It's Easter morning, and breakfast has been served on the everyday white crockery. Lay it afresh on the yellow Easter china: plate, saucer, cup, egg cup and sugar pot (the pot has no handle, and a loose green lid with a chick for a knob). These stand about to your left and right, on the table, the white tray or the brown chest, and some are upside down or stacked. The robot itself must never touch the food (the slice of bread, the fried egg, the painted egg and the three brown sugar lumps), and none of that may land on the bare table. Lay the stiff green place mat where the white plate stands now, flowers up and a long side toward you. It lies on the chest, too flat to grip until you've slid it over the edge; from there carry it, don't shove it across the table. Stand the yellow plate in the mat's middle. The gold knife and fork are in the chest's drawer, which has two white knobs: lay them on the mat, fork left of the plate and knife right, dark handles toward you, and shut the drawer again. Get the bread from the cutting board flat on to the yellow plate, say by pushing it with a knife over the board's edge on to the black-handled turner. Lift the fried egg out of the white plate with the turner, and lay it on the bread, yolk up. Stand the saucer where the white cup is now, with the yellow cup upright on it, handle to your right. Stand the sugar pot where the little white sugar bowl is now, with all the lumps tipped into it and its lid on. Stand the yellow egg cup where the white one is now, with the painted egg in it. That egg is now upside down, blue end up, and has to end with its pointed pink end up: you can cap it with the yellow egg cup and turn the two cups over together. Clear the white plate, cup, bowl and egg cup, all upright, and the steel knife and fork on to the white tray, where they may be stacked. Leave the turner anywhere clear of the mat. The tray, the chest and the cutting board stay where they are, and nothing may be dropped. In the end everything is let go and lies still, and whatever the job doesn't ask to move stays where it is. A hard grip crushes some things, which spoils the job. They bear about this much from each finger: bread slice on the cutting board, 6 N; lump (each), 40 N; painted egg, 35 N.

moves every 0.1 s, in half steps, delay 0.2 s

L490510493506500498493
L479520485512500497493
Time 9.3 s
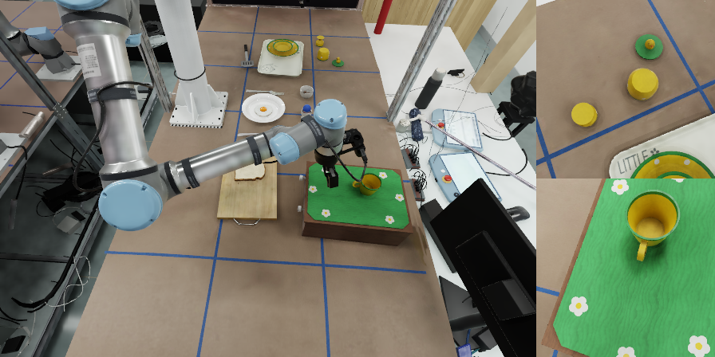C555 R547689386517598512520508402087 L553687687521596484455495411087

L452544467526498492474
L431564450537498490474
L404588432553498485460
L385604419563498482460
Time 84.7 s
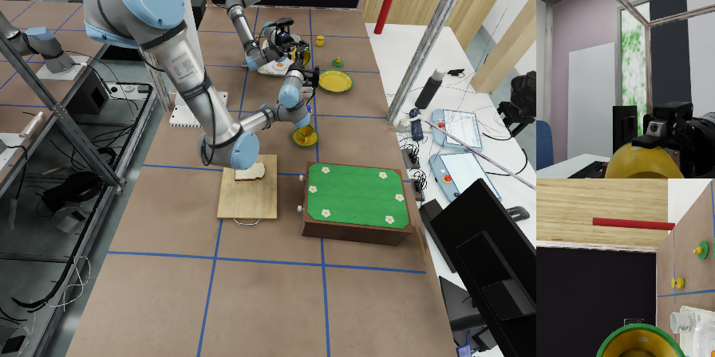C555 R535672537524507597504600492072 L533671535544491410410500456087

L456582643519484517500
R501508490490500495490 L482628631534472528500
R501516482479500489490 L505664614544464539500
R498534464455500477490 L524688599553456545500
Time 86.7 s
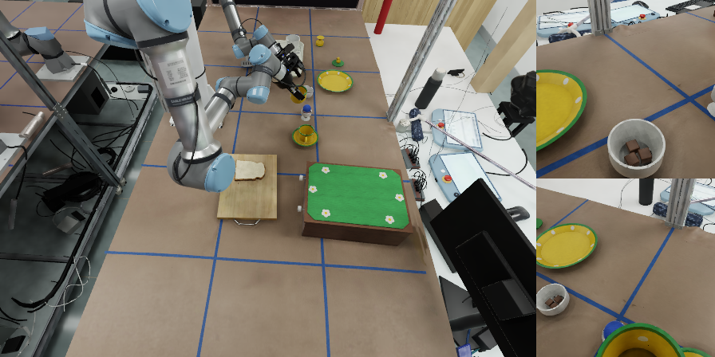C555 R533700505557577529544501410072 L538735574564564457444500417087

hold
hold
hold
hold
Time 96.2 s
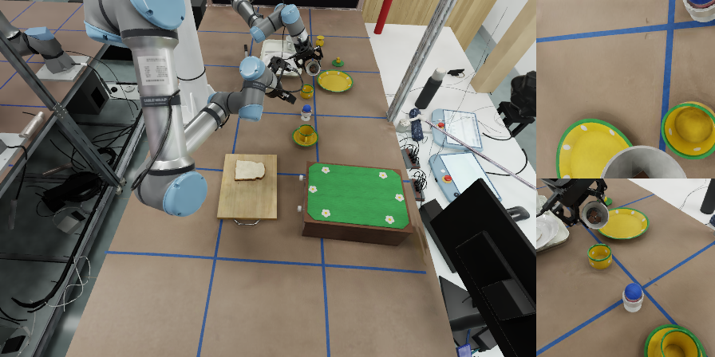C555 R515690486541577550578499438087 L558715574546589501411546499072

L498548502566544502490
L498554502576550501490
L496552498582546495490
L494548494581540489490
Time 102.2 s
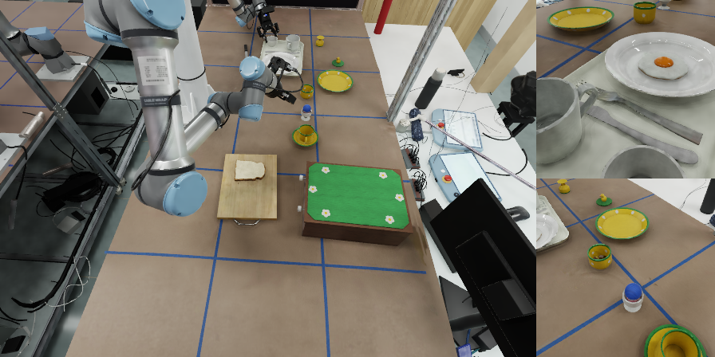C555 R515690486541577550578499437087 L504743689533564431410500456072

hold
hold
hold
hold
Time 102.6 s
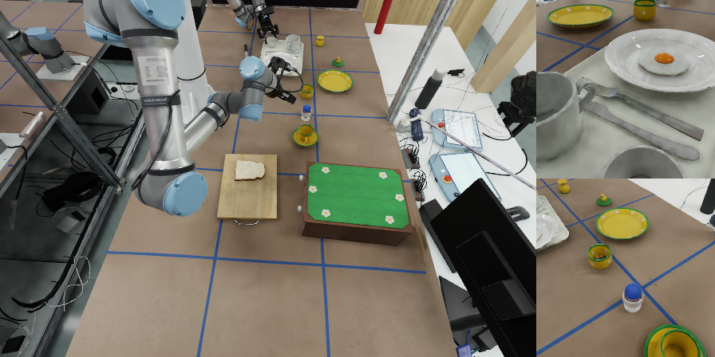C555 R515690486541577550578499437087 L504744689533564431410500456072

hold
L500498500500500500515
L500498500500500500515
L500498500500500500515
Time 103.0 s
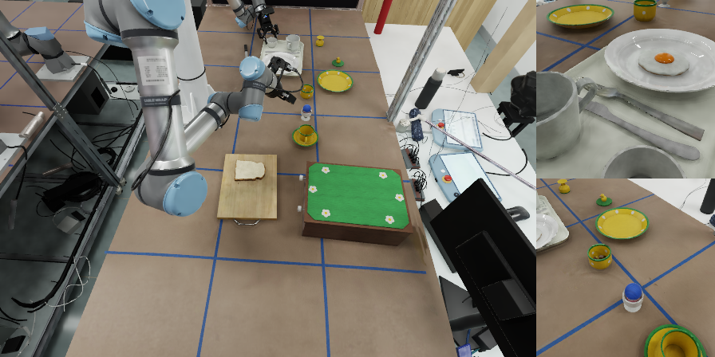C555 R515690486541577550578499437087 L504744689533564431410500456072

L500498502500500500515
L493488514502500500513
L488478527
L473452554
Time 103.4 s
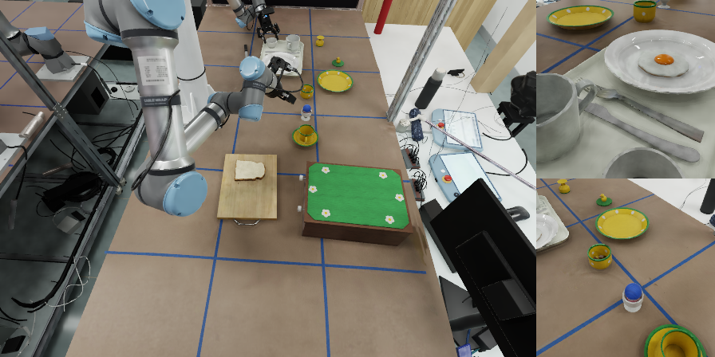C555 R515690486541577550578499437087 L504744689533564431410500456086

L463430578
L475400586504492506487
L491376585509484513487
L552394559518466527487
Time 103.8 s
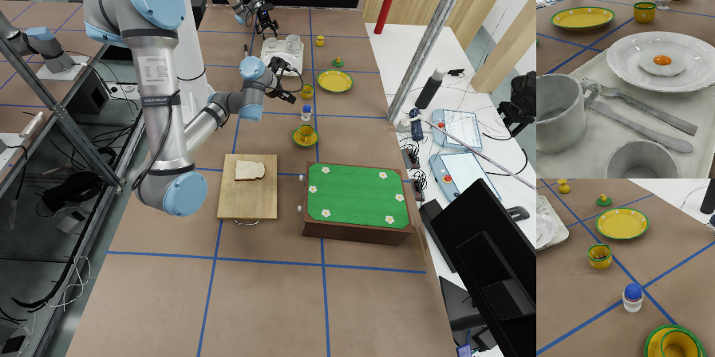C555 R515690486541577550578499437087 L501737696533565431410500456087

L608418534524452537490
L657448511529440546500
L686468499533434550500
L704480492533430552500
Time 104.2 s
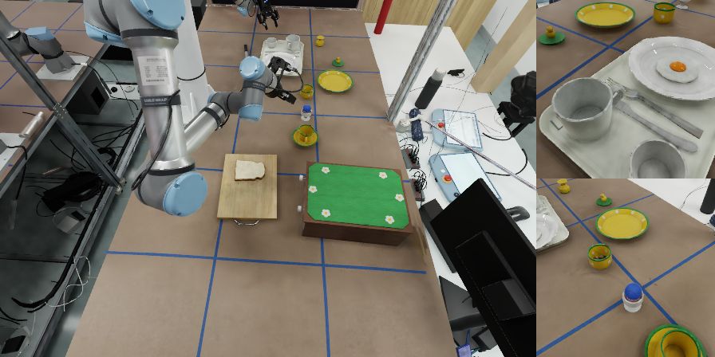C555 R515690486541577550578499437087 L509726703535574442418494443074

L712488487535430554500
L713492485535430554500
L713494485535430554500
L713498485535430554500
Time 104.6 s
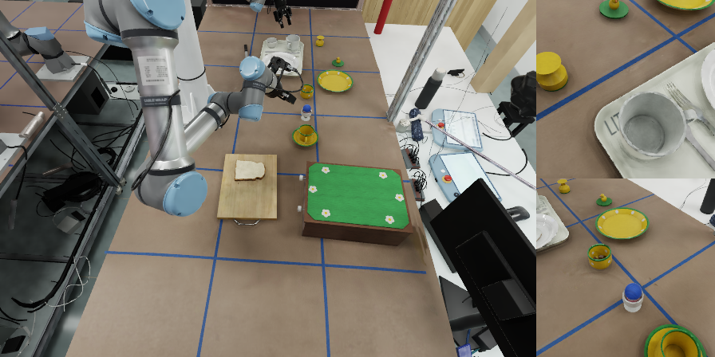C555 R515690486541577550578499437087 L534725702531588464440489421074

L713500483535430554500
L699504484535434550500
L685510485533438548500
L649510487526450538500
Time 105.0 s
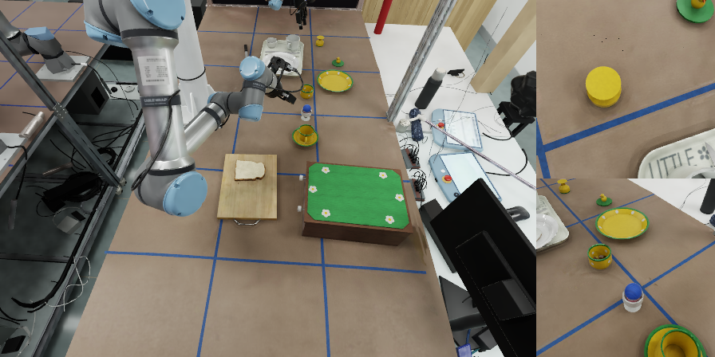C555 R515690486541577550578499437087 L560725700517597485468491406074

L618510489522460531500
L578506491513474521500
L546504495509484513500
L524502497504492508500
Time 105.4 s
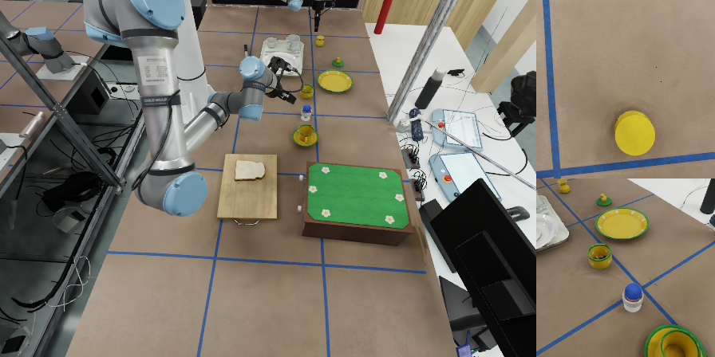C555 R515690486541577550578499437087 L578727699503600498489498401074

L512502499
L506500500
L504500500
hold
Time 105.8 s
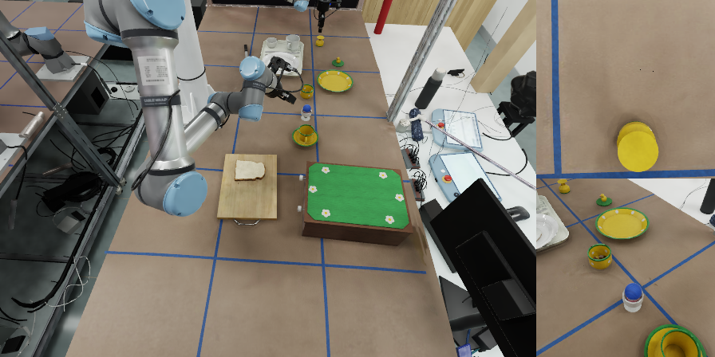C555 R515690486541577550578499437087 L580727698500600500493500400074

hold
hold
hold
hold
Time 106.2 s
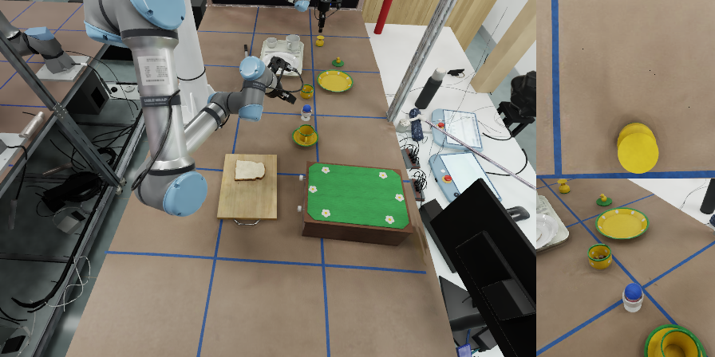C555 R515690486541577550578499437087 L581727698499600500493500400074

L504520500
L508540500
L514574499
L518604495
L518610495
L514610495
L508594496
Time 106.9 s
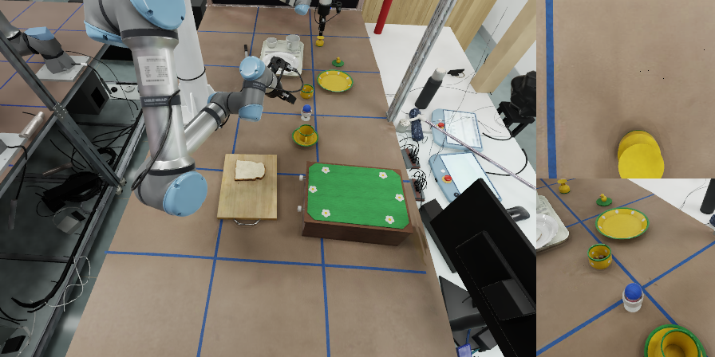C555 R515690486541577550578499437087 L583736699500600500493500400074

L504582498
L500558498
L500538498
L498520498500500500460
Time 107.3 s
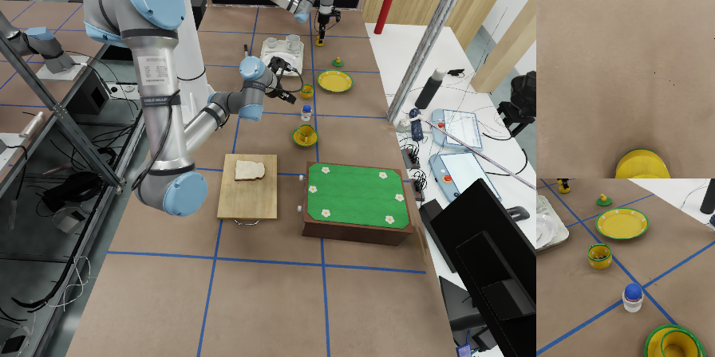C555 R515690486541577550578499437087 L584747699500600500493500400074

L498510498500500500460
L498506496500500500460
L500504496
L500502498500500500460
